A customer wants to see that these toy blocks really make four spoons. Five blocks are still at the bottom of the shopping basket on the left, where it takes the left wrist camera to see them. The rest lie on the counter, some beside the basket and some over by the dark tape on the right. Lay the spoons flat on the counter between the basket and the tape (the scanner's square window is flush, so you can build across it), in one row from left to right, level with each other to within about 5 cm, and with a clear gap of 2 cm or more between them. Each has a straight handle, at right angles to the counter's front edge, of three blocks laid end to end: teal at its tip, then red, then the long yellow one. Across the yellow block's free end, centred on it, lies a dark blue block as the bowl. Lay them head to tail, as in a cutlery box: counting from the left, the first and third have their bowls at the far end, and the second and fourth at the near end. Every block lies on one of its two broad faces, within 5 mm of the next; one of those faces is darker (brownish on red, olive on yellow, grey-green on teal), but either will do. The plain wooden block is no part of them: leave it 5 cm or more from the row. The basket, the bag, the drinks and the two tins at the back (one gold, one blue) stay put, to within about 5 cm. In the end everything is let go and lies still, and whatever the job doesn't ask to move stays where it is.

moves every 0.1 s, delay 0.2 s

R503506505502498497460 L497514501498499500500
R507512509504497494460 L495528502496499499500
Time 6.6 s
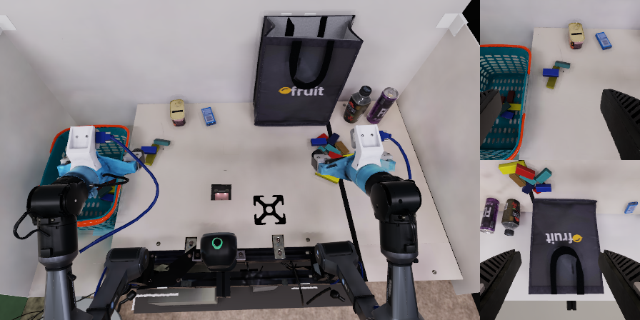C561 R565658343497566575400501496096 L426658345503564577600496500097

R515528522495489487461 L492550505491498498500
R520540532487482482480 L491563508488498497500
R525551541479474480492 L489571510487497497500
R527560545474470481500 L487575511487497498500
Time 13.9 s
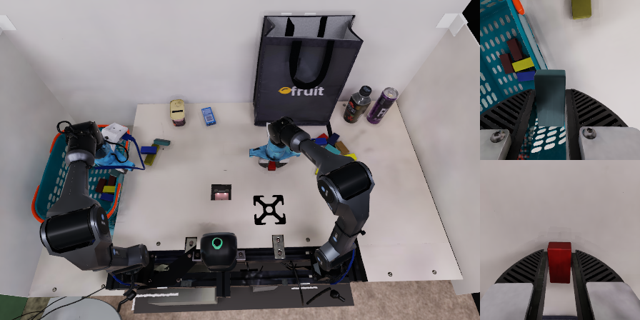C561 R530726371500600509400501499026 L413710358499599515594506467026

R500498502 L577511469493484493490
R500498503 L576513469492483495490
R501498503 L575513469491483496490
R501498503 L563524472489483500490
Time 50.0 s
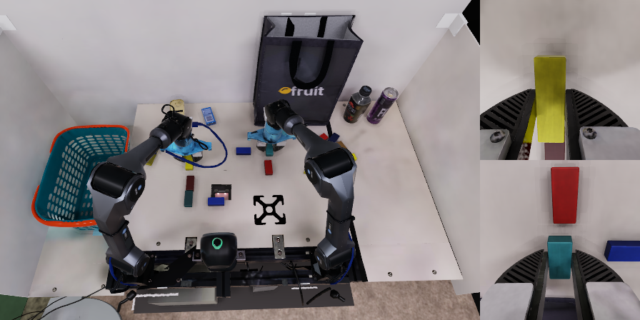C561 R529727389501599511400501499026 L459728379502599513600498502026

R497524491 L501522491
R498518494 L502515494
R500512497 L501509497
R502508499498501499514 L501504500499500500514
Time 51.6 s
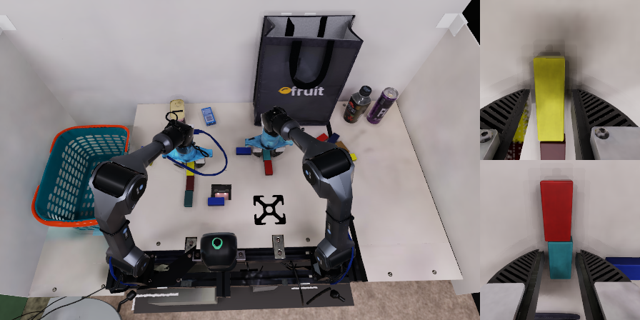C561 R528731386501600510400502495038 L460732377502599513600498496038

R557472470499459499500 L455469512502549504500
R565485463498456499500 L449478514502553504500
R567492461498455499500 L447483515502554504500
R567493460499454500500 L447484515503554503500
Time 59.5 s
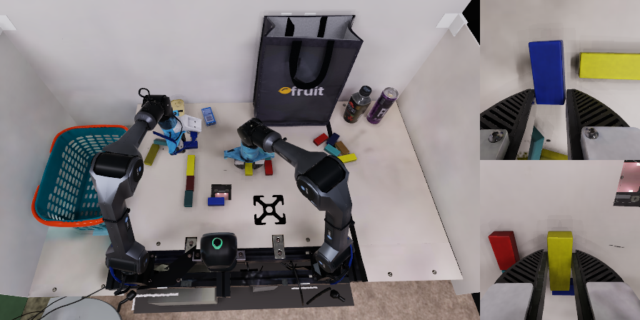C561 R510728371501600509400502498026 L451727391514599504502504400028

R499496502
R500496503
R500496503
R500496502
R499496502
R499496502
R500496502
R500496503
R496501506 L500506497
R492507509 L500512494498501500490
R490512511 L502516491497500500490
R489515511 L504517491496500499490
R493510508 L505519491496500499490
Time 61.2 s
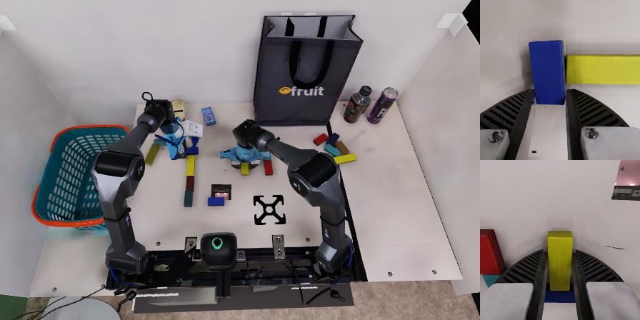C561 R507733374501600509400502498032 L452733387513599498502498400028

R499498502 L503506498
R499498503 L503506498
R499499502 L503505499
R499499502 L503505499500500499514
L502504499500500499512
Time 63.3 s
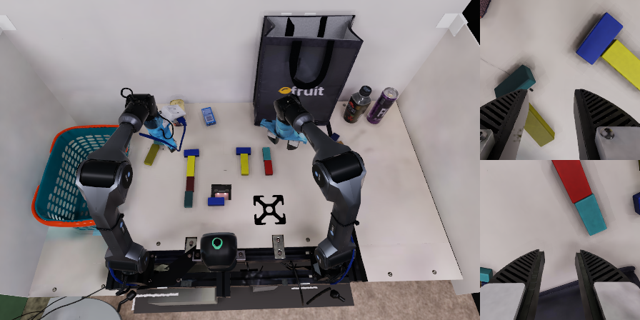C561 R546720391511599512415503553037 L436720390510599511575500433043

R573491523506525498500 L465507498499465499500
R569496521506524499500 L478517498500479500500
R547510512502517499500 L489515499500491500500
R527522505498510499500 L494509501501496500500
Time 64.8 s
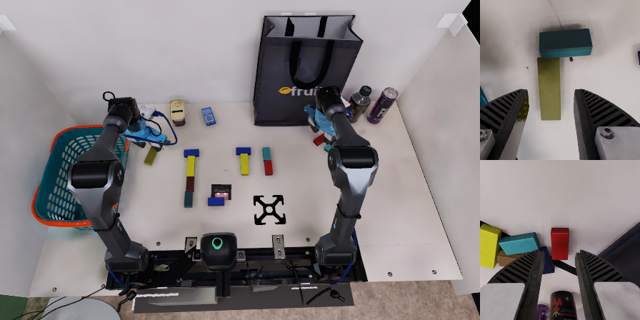C561 R576722403519597513441501580037 L424723389506599512596497473043

L496502501
L496502501
L497502501
L497502500
L498502500
L498501500
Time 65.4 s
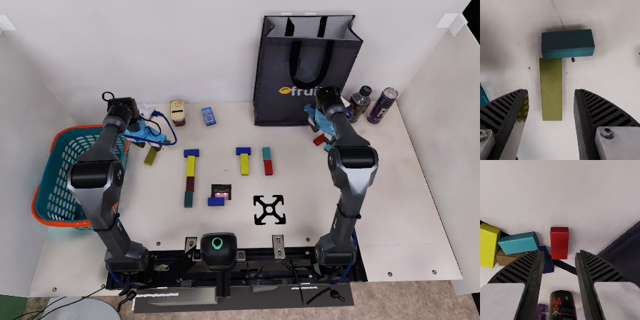C561 R576722403519597513441501580037 L424724389506599512597497474043

L498501500
L498501500
L498501500
L498501500
L498501500
L498501501
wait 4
R500507500
R500515500
R500521500
R500524501
R500523501
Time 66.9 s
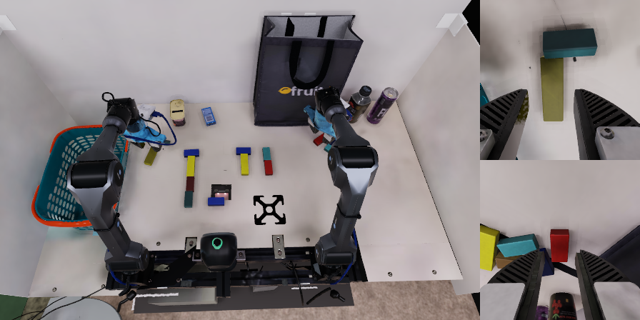C561 R576725403519597513441501580037 L423724389506599512597497474043

R501522501
R501514501
R500507501
R500502501
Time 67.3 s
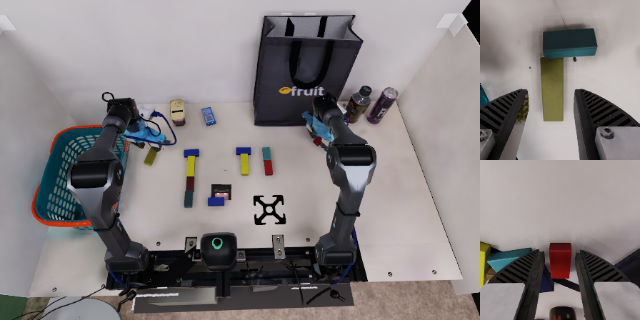C561 R576733403519597513440501580037 L423724389506599512597497474043

hold
R500501500499500500462
R500501500499500500462
R500501501500500500475
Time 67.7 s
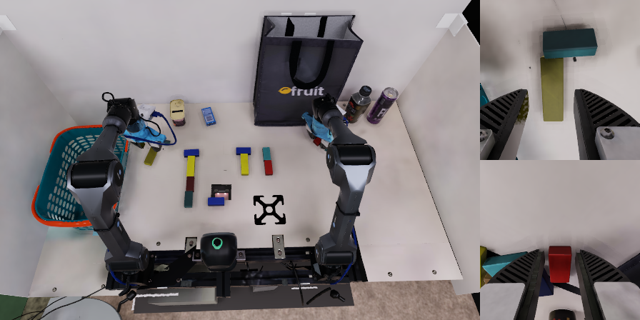C561 R576733403519597513441501580026 L423724389506599512597497474043

R500501500500500500475
R500501500499500500475
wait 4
R495484498500496501490
R490467496500493501490
R471467480499485501490
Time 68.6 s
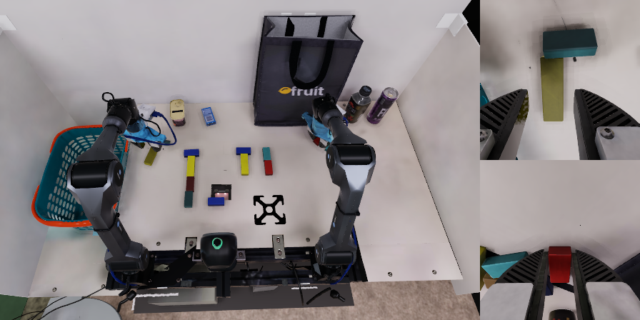C561 R576733403519597513440501580026 L423724389506599512597497474043

R454470465499479502490
R438481453499475502490
R431491447499473502490
R430494448500473502490
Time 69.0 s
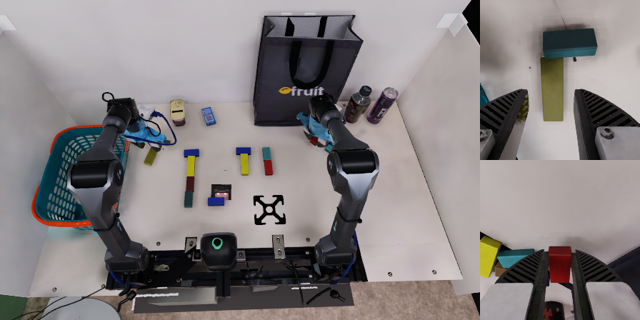C561 R566724393517598513426504567026 L423724389506599512597497474043

R430493450502472502490
R430492451502473503490
R430493450502473503490
R430493450503473502490
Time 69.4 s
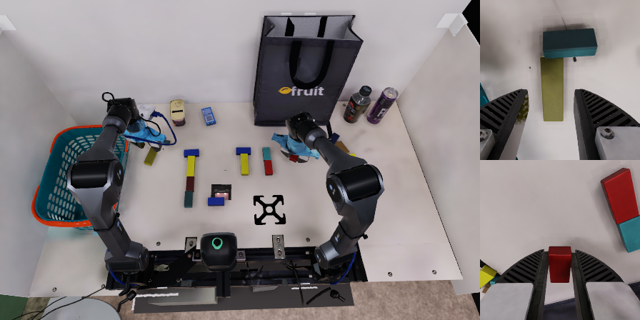C561 R544722374512598516409504541026 L423724389506599512597497474043

R431493449503473502490
R436496455503477502490
R442499461503479502490
R458509482503488502490
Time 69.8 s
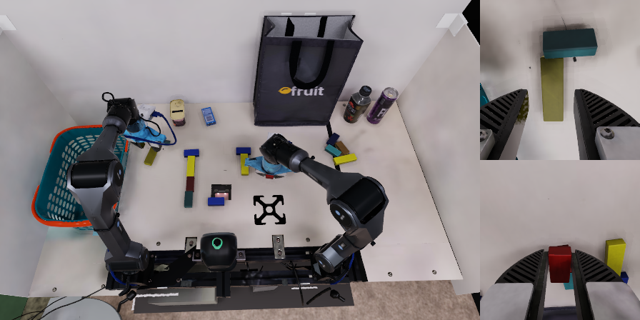C561 R522721355505598519400503509026 L423724389506599512597497474043

R471518500502494501490
R486516506
R493509506
R495500504
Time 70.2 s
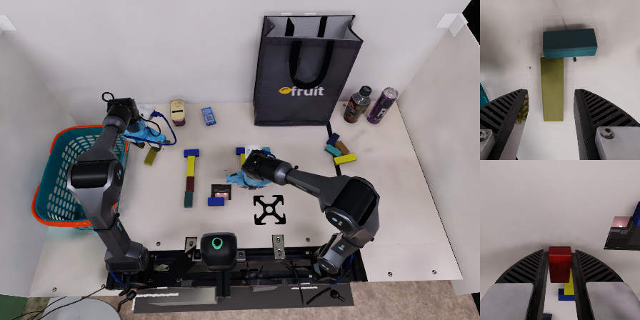C561 R512726351503598521400504499026 L423724389506599512597497474043

R495497503502500502490
R496497502
R496497502
R496497503
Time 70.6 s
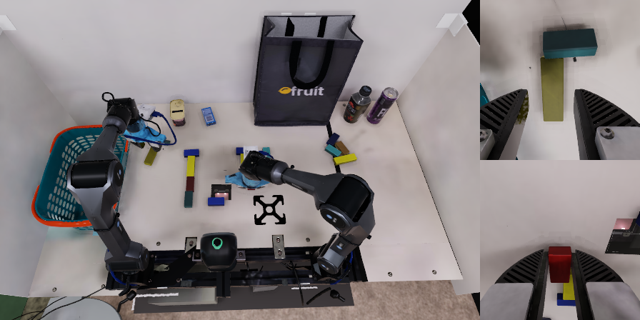C561 R512727351503598521400503499026 L423724389506599512597497474043

R496497502
R496497502
R496497502
R496497502
R496497502
R497498502
R498498502
R499498501
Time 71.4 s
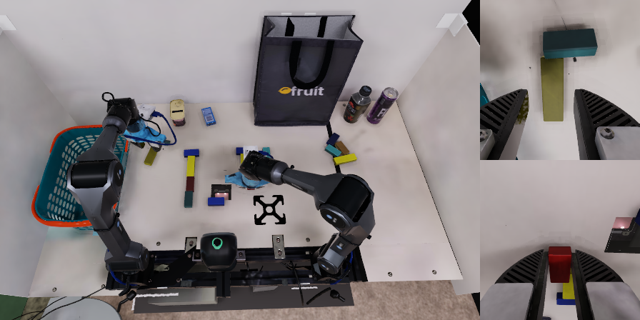C561 R512727352502598522400503499026 L423724389506599512597497474043

R499498501
hold
R499498501
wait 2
R497503503 L500507500500501500500
R495507505 L500515500
R493510506 L501521500
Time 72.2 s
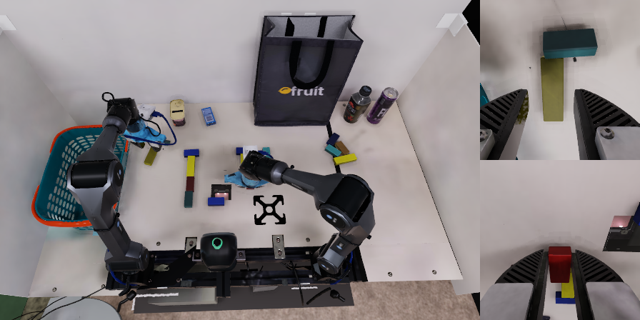C561 R511727352502597522400502499026 L423724390506599513597498474043

R492512507 L503526498
R492512507 L503526497
R492512507 L503525496
R495509505 L502517496
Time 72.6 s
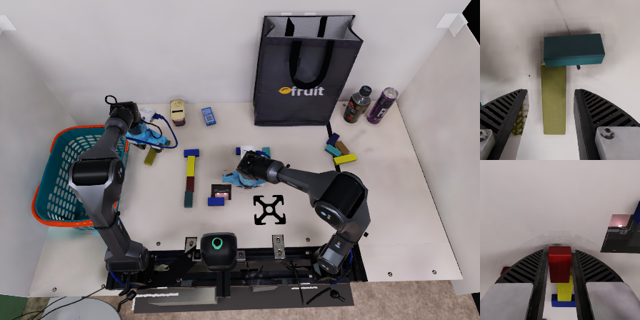C561 R509730354502597522400502499026 L423730391505599513597498475043

R497505502 L502510496
R499502501500500500514 L502505496499501499460
R499501501500500500513 L502504495499501499460
R500501501500500500511 L502504495499501499471
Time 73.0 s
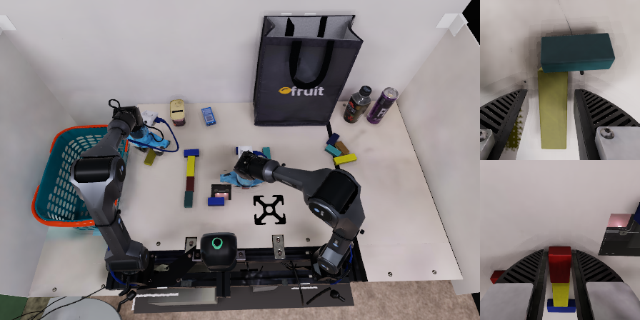C561 R507732355502597522400502499027 L423733391505599514597498475030

L503504495498501499475
L503504495498502499475
L503504495498502499475
L503504495
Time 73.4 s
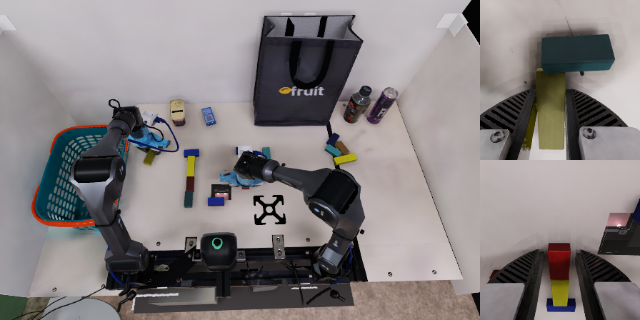C561 R507732355501597523400502499038 L423733391505599514597498475026

L503504495
L503504495
R504484500 L503504495
R507467500499499500500 L503503495
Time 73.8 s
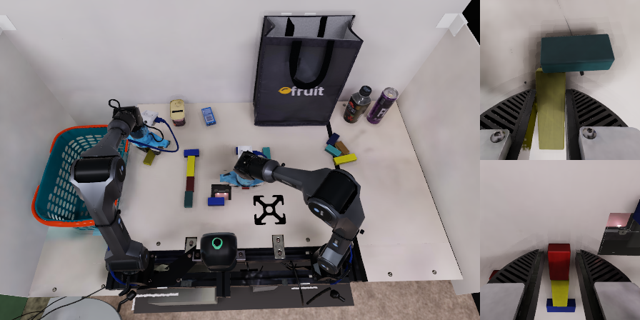C561 R507732355501597522400502499038 L423733391505599514596498474026

R531464506498497500540 L499501487
R554467511497496499540 L495498478499499500490
R573480515497495498540 L495485474499498500490
R582491513496495497525 L496471476499497500490
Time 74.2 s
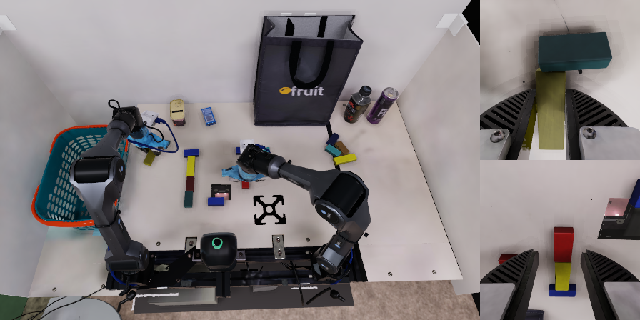C561 R516721360499597523400500496077 L423733387506599513596498473026

R584497512495494498512 L522469476499494500490
R582498512495494499500 L547473473499492500490
R580497512495493499500 L566483470499490500490
R579496511495493499500 L574490468499490500490
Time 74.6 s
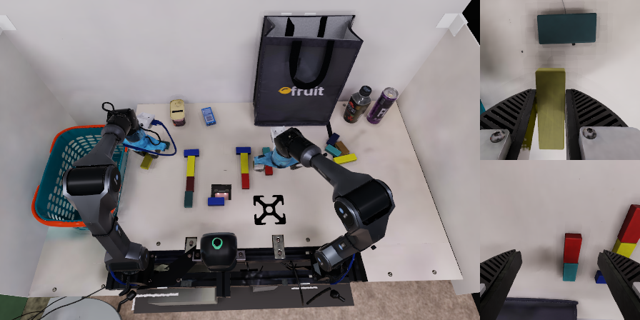C561 R541720367501598519400503492095 L428726382506599513598497478026

R578495512496493500500 L573492469499489500490
R577494515496493501500 L572492470499489500490
R576495516496493501500 L571492470500489500490
R575496515496493501500 L571491471500489500490
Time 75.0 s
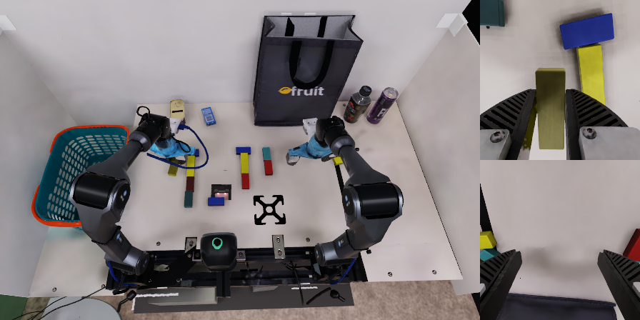C561 R569718374501599516401504486095 L454724373505599512599496488026

R572496514496494501500 L565493475501490500490
R569497514496494501500 L559498477501490501490
R546509508497495502500 L537509480501493501490
R524521503498497502500 L520518483501496501490
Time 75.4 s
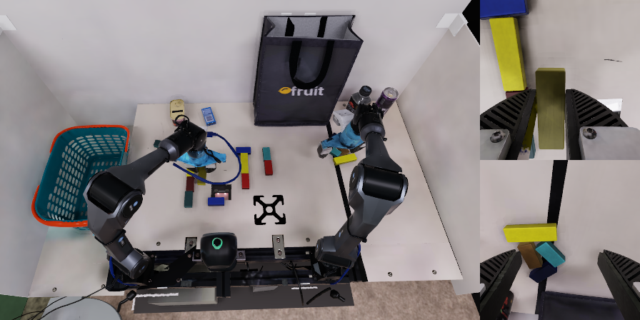C561 R597717382501599512402504480095 L479723364504599512600496499026

R506519499498498503500 L506514490
R499511500 L501508497
R497504499 L501502500
R497501499
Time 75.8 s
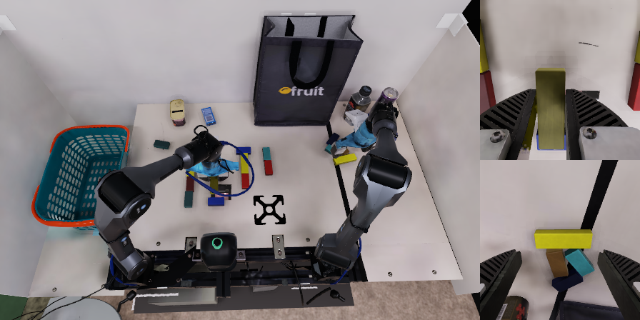C561 R601722382500600510403502477095 L482728360503599511600497501026

R497501499
R497501499
R497501499
R498501499
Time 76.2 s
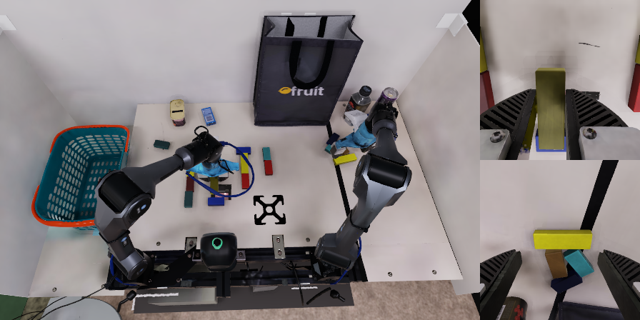C561 R601722382500600510403502477095 L482728360503599512600497501026

R498501499
R499501498
R499502498
R499502498
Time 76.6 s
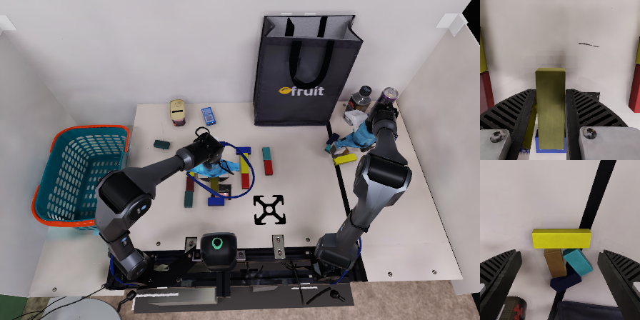C561 R601722383499599510403501477095 L482728360503599513600497501026

R499501498
R499509498 L501505501
R499516498 L502511501
R499522498 L503516498
R500525499 L503519494
R500524499 L502514495
